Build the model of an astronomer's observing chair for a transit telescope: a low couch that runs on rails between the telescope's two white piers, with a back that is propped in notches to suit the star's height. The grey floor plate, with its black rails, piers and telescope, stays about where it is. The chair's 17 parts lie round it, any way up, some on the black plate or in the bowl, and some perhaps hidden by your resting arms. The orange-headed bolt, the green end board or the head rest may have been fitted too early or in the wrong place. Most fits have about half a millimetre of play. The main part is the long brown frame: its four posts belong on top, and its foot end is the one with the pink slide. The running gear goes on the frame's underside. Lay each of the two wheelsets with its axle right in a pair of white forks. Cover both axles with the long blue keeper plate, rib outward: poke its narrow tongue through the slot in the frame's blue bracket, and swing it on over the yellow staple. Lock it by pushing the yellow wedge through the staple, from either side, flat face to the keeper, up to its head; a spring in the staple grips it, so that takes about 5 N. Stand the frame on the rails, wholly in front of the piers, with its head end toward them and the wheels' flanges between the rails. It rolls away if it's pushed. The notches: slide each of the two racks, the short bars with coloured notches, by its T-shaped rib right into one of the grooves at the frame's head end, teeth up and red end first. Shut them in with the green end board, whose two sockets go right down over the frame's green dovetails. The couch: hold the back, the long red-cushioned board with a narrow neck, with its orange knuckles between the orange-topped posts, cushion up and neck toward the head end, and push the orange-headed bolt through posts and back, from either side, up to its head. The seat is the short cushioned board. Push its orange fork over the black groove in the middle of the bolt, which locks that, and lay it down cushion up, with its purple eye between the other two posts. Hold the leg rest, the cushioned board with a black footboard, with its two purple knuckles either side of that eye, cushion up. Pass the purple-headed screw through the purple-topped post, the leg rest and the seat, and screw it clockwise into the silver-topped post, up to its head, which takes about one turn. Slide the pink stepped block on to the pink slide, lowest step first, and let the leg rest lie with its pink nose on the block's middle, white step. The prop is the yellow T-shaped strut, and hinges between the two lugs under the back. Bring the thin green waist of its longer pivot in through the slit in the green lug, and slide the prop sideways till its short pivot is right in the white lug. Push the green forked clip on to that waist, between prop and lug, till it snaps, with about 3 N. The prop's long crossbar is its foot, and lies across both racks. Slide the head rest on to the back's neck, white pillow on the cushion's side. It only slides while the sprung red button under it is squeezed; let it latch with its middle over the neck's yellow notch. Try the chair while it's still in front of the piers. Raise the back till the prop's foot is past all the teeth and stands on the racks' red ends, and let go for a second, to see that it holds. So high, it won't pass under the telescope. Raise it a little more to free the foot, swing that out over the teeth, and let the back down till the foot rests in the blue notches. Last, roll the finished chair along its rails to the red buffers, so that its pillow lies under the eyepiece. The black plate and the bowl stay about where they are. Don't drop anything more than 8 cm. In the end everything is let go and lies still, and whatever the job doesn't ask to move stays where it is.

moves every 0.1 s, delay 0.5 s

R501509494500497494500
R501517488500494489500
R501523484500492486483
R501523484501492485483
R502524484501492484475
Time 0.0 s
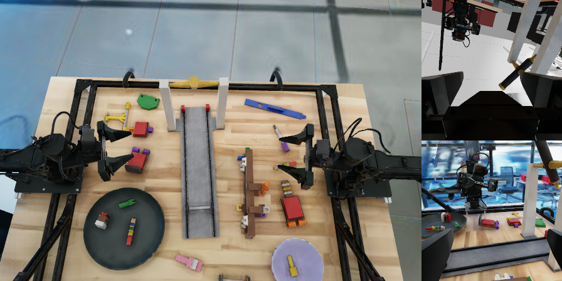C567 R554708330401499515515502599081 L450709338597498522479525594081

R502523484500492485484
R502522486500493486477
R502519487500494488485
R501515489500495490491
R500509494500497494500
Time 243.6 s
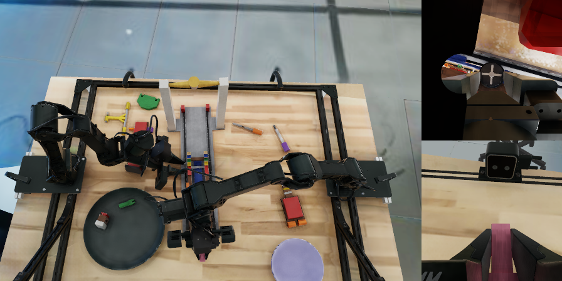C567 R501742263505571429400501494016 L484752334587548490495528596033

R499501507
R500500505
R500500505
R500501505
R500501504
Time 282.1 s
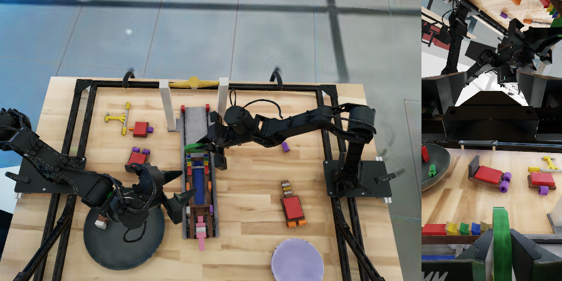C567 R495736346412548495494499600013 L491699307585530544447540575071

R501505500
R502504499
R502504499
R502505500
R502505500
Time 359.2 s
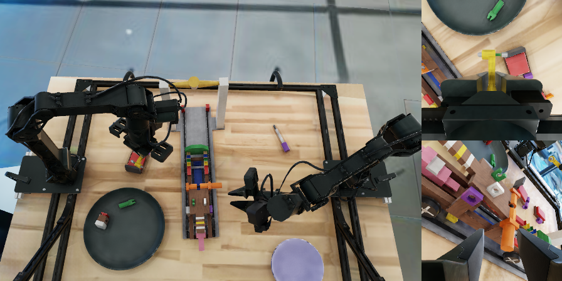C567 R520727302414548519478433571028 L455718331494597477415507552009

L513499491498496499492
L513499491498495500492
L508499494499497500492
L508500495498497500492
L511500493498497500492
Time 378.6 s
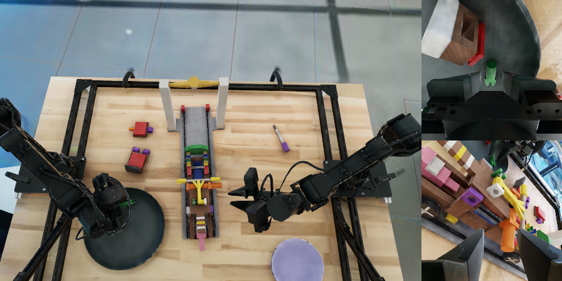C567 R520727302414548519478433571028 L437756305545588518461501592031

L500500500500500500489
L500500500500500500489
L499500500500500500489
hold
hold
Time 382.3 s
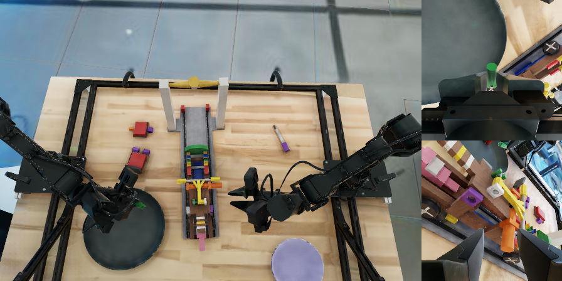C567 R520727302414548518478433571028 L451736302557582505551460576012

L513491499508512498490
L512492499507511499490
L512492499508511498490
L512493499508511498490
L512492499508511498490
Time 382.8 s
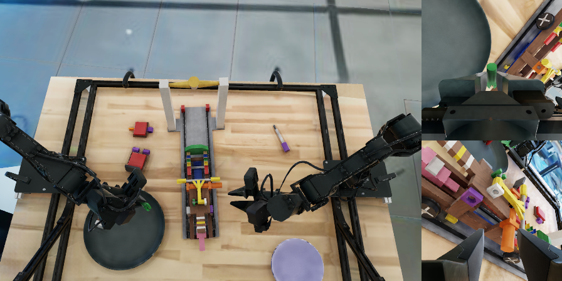C567 R520727302414548518478433571028 L457732301560580503563451560012

L512493500508510498490
L513492500508511498490
L513492499508510498490
L513492499508510498490
L513493499509511497490
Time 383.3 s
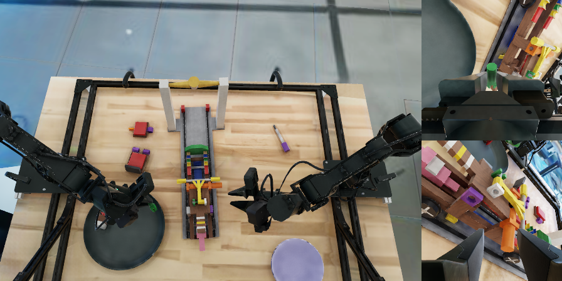C567 R520727302414548519478433571028 L463729300563578502571442539012

L512494500509510497490
L512493501509510498490
L513493500509511498490
L512494501508510498490
L512494500509510497490
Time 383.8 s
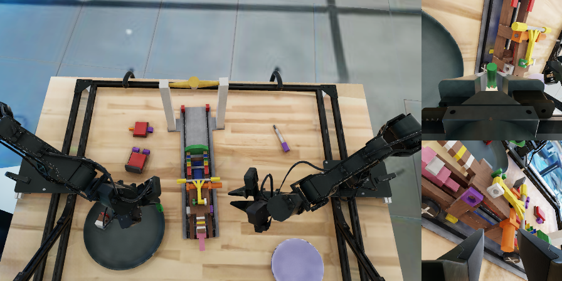C567 R520727302414548519478433571028 L469725300566575501574435517012

L513494500510510497490
L511494501509509497490
L512495501509509497490
L513495501511511497490
L511495500509509498490
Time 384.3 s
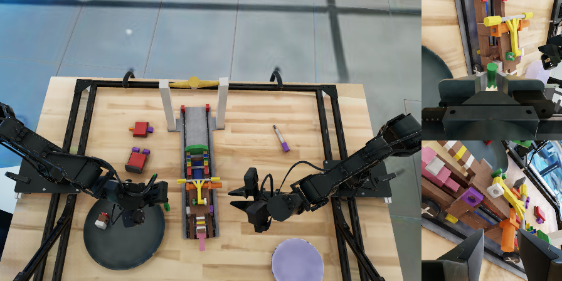C567 R520727302414548519478433571028 L475723300569572499572431495012

L510495501510509497490
L512495501511510497490
L510496501509508497490
L509497500509508498490
L510497500511509497490
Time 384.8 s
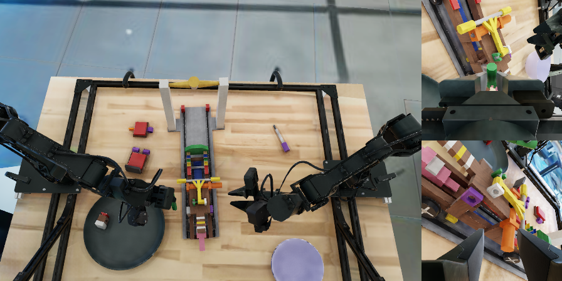C567 R520727302414548519478433571028 L481720301572569499565431469012

L509497501510508497490
L508497501509507497490
L508498501509508498490
L509498501510508498490
L508497501510508497490
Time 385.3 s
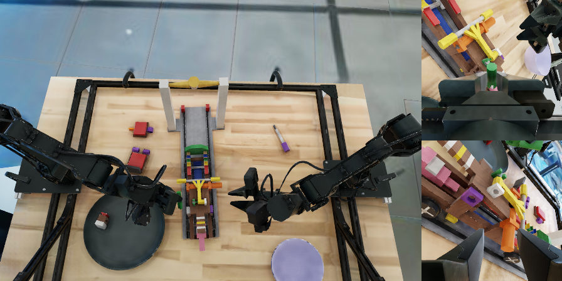C567 R520727302414548519478433571028 L486718301576566498555435448012

L507498500510508497490
L506499501510507497490
L505499501506504498490
L504500501506504498490
L505500501508506498490
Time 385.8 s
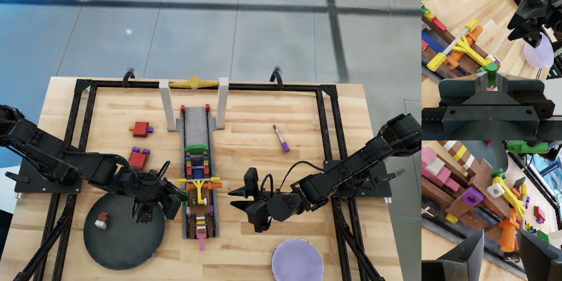C567 R520727302414548519478433571028 L490717301578562497544441432012

L505500500510507498490
L504501501508505498490
L504501500509505498490
L505501501511507497490
L505500501511507497490
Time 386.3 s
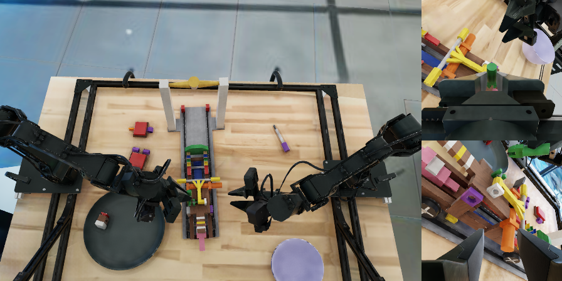C567 R520727302414548519478433571028 L492717301581559497534450420012

L504502500512508497490
L504502500515508496490
L502503501511506498490
L502503500511506498490
L502504500513507497490
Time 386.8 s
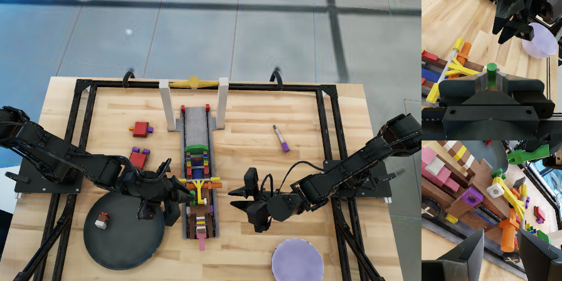C567 R520727302414548519478433571028 L494717302583555498522463410012

L501503500510506497490
L500501500504502499490
hold
hold
hold
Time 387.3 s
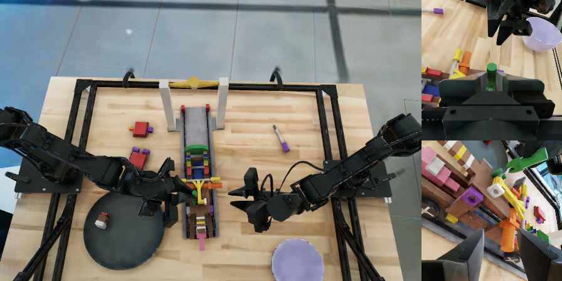C567 R520727302414548519478433571028 L496719302586551498508482402012

hold
hold
hold
L501501500501500497490
L502502500502500494490
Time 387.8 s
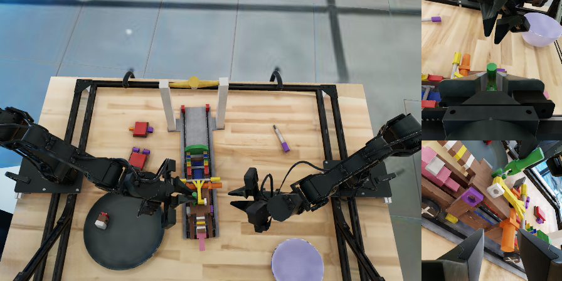C567 R520727302414548518478433571028 L496719301586550498506485401012

L502504500502499494490
L501502499501500497490
hold
L500503500
L500504499
L500506499
L500505499
L499502499
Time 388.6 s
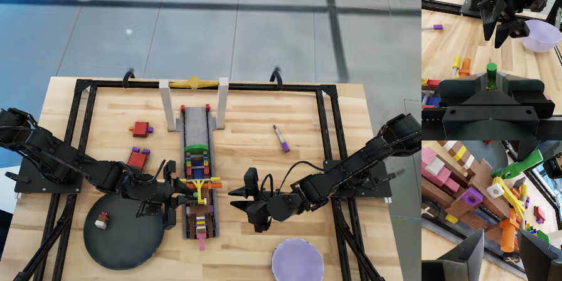C567 R520727302414548518478433571028 L496720302590544499506487401012

L499501499
L501501500
hold
L502501500
L502501500
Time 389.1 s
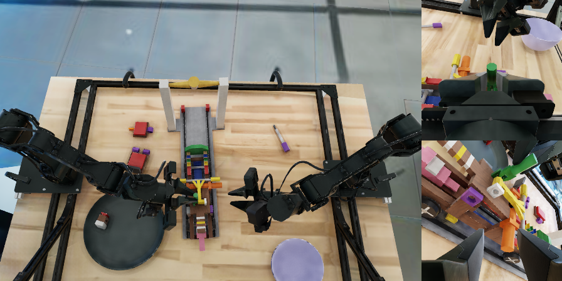C567 R520727302414548519478433571028 L496721301590544499505487401012

L501501499
L499502500
L499503500
hold
hold
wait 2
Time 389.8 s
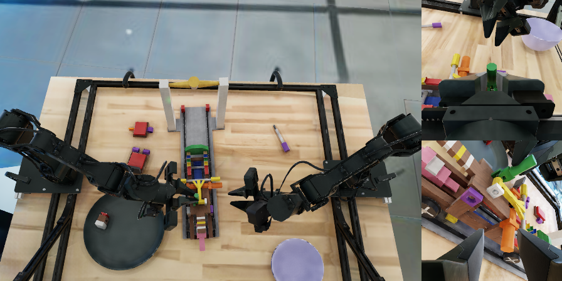C567 R520727302414548519478433571028 L497722301590544499505487401012

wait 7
L500502499
L500504500
L500505499
L500503500
L500504499
L500506500
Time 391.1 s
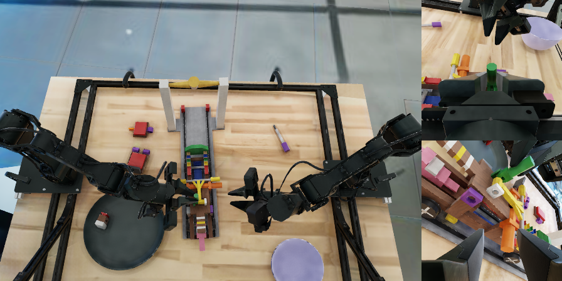C567 R520727302414548518478433571028 L497722301590544499505487401013

L500507500
L500504500
hold
L500502500
L499503500
